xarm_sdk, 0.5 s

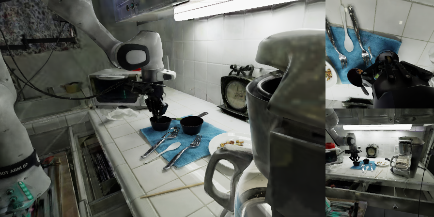R 502 -57 44, 0 -2 -100, -12 99 -2, 12. Camera 162 -696 374, 47 81 -36, 85 -52 -7
arm.set_servo_cartesian([502.0, -56.6, 44.1, -179.1, 0.0, -173.1])
arm.set_gripper_position(115)

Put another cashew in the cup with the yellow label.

arm.set_servo_cartesian([512.0, -55.6, 34.5, -180.2, 0.0, -172.2])
arm.set_gripper_position(259)
